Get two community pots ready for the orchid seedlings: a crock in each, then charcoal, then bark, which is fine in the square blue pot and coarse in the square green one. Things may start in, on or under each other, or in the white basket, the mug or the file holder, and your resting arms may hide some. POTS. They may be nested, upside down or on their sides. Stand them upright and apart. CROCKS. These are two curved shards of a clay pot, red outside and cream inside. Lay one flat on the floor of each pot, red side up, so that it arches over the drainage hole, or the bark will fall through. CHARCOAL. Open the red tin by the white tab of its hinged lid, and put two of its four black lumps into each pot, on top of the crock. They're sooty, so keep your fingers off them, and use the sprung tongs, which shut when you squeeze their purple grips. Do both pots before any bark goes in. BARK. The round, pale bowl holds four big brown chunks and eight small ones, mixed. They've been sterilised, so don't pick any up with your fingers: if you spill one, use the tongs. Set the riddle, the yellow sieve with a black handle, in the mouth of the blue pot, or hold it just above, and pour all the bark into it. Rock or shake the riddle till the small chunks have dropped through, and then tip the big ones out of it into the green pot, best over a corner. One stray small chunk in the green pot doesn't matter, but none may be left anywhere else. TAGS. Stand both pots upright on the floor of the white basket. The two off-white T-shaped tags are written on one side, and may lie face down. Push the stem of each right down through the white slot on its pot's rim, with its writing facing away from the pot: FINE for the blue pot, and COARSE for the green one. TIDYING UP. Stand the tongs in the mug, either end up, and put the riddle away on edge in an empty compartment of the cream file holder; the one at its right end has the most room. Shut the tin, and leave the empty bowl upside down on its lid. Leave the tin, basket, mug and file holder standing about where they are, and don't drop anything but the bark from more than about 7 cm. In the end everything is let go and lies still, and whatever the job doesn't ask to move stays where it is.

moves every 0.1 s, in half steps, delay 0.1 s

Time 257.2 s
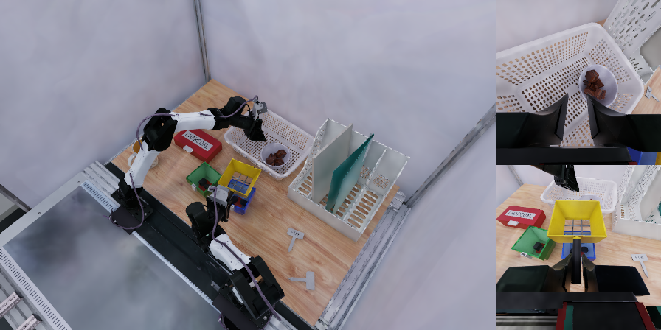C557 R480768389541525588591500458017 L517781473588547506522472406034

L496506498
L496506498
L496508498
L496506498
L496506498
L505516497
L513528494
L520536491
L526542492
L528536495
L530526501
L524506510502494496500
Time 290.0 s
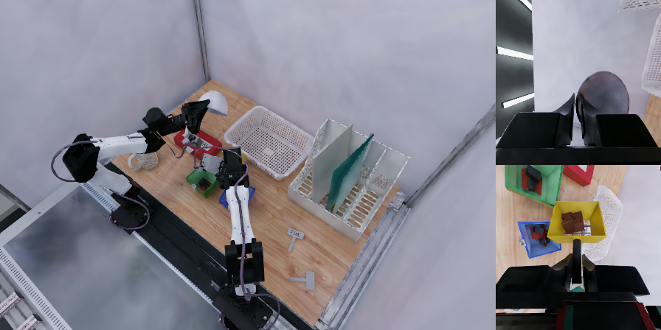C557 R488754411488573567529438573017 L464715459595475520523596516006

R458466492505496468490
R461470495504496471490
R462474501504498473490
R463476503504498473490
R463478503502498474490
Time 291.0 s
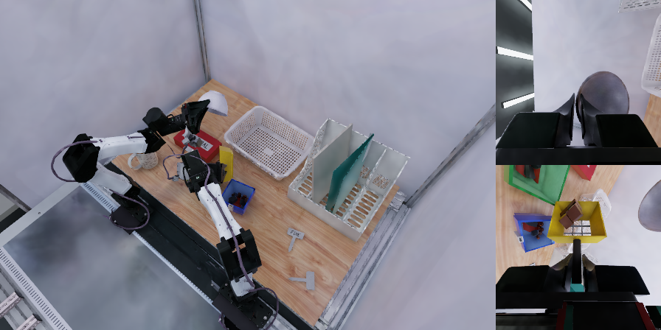C557 R474750410515570569501430571017 L464715459595475520523596516006

R460486498502500474490
R461488495502500474490
R462490494501500473490
R464490493501502473490
R465490495501502473490
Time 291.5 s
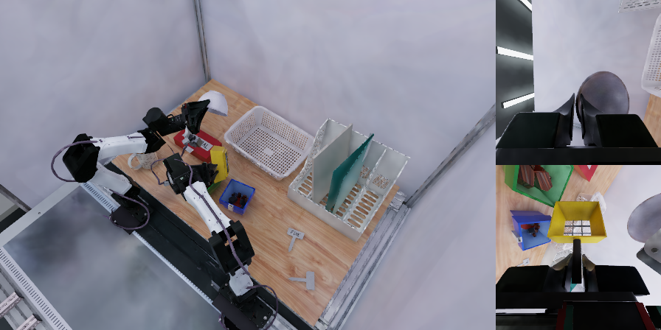C557 R466750410525566571488430570017 L464715459595475520523596516006

R466492492501502473490
R470492491502504474490
R473494489503504476490
R479492490503504479490
R489490491502504484490
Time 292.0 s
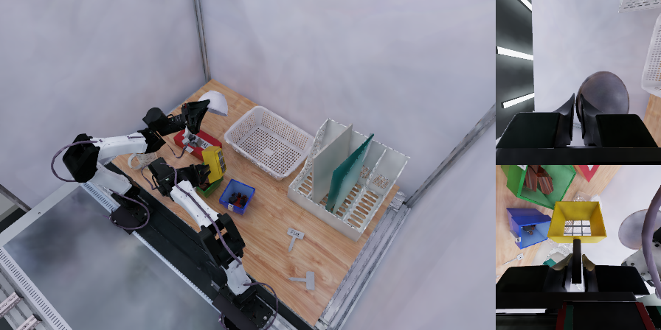C557 R459751410535561571477432569017 L464715459595475520523596516006

R492488491500504486490
R492488491500504486490
R486492490502504484490
R480496489500502483490
R485496488500502486490
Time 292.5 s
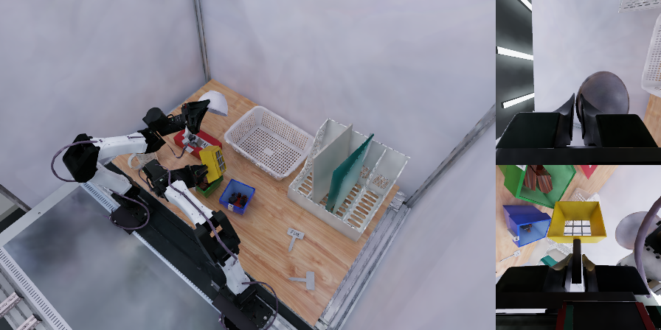C557 R457752410540557572473433569017 L464715459595475520523596516006

R493490490499502491490
R500486490500502493490
R502484492
R502486492
R502486492
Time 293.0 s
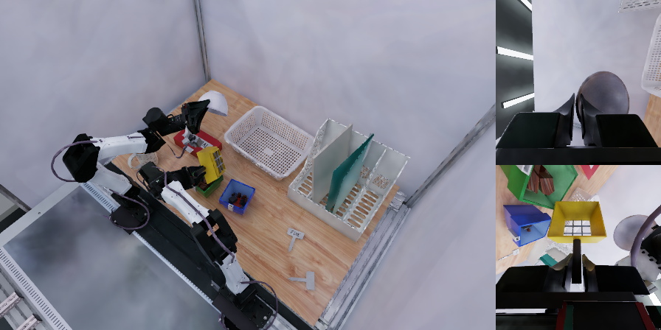C557 R455752410542556572470434569017 L464715459595475520523596516006

R500490493
R500496493
R499500496
hold
hold
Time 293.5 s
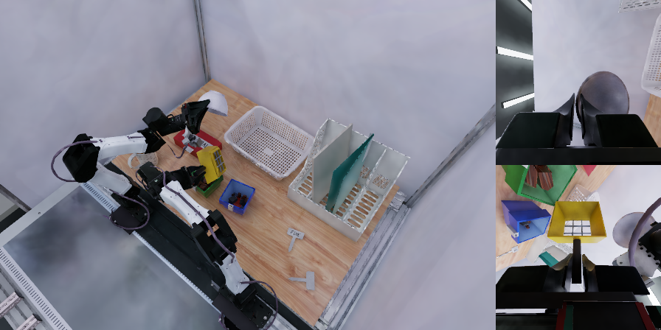C557 R456750409543555571469434569017 L464715459595475520523596516006

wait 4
R508480494
R515460487
R529440475498508508490
R541424465496516515490
R561428447496526527490
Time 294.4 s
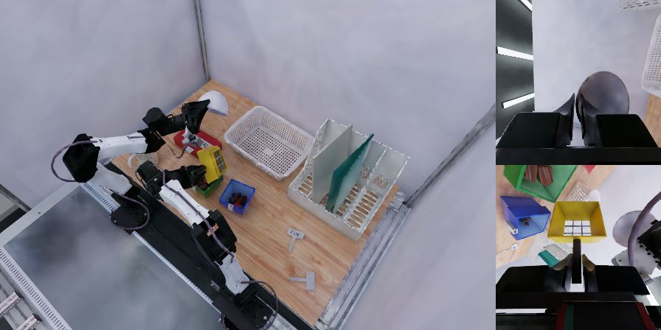C557 R456747408544555571470435570017 L464715459595475520523596516006

R575448432493532532490
R569482438488526525490
R573490433490526528490
R573492429495526532490
R570492428498524533490
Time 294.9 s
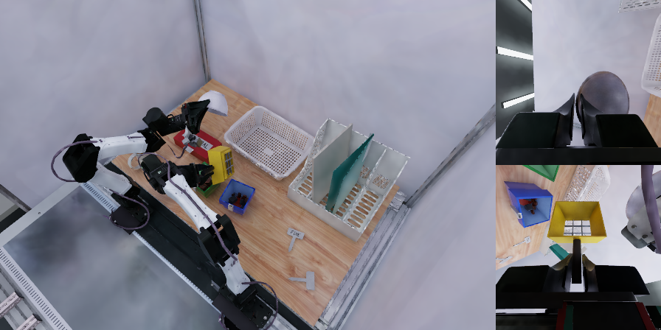C557 R465738401547561564490432572017 L464715459595475520523596516006

R578496423501524530490
R578504423503524529490
R580514422505524528490
R557516442501518523490
R557516445505518521490
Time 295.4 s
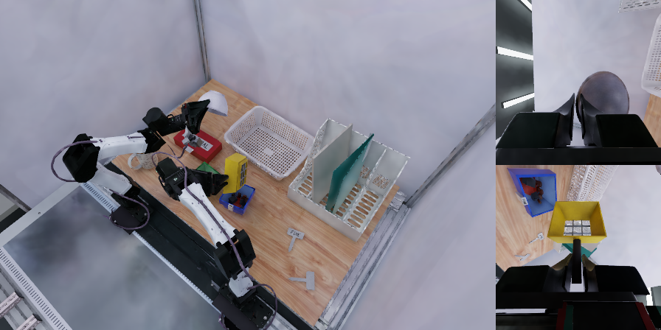C557 R480734389547564561511427568017 L464715459595475520523596516006

R555520446508516519490
R567526435510518518490
R553518450508514516490
R552510452515516514490
R553514454515516512490
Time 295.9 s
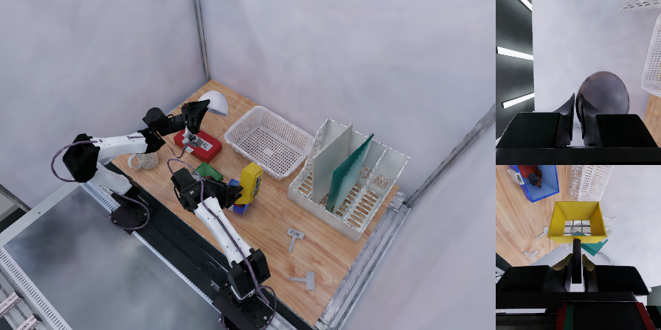C557 R491735378549563560522424562017 L464715459595475520523596516006

R567524445516518506490
R557516456515514504490
R561508458518514502490
R562508460519516499490
R572516453519518497490
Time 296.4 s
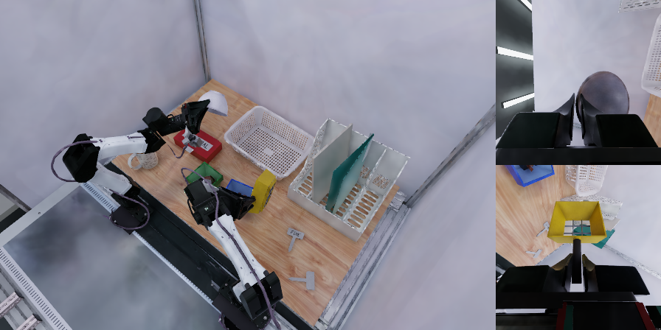C557 R501736369552560561530420552017 L464715459595475520523596516006

R557514463514512495490
R557510463514512493490
R560510464513510491490
R570516457513512487490
R555512467509508489490
